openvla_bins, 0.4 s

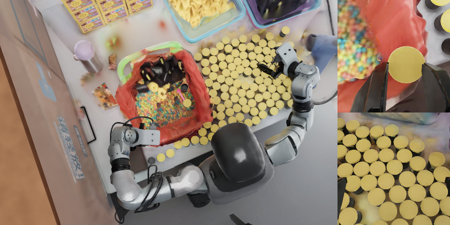R 348 -194 1193, -56 -45 69, 74 -65 17, 82. L -78 93 1211, 40 14 91, -5 99 -12, 27. Camera 1325, 0 -14 -99

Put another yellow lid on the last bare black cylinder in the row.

128 128 128 128 128 128 255 116 174 119 123 125 130 64
